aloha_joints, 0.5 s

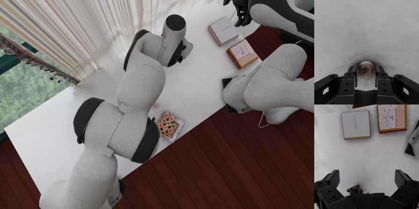R joints -46 -57 -21 -160 -18 104 63, 272 -419 312, 0 1 -100, -99 15 0, 85. L joints 2 46 5 -92 -6 137 58, 344 -214 22, 0 1 -100, -35 94 1, 23. Camera 69 54 1061, 10 -8 -99, -56 -83 1
[0.040, 0.799, 0.095, -1.608, -0.099, 2.398, 1.004, 0.27, -0.799, -0.995, -0.368, -2.787, -0.312, 1.811, 1.105, 1.00]

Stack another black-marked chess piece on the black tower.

[-0.016, 0.449, 0.107, -2.121, -0.079, 2.566, 0.971, 0.00, -0.799, -0.995, -0.368, -2.787, -0.312, 1.811, 1.105, 1.00]
